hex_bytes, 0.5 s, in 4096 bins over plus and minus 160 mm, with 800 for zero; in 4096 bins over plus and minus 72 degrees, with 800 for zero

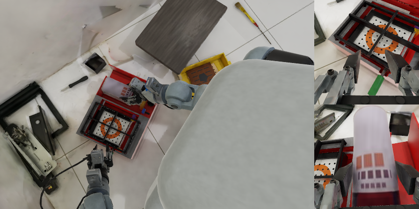R -144 1063 276, -75 63 20, 37 14 92, 65. L -225 1038 42, -13 71 69, 99 4 14, 40. Camera 1200, 0 98 20, 100 0 0

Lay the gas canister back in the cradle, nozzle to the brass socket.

7D28358A07C17BB7F58108008008008008008009A0
